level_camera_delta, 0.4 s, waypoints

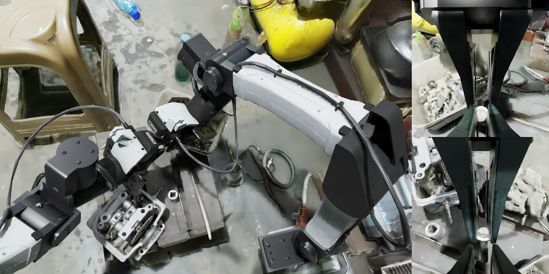R -16 577 206, -57 69 -44, -61 0 79, 16. L -39 567 190, 72 40 57, 62 -1 -79, 10. Camera 716, 10 93 36, 99 -11 0

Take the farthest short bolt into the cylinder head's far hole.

R502500502500499500501 L498504496498500502490
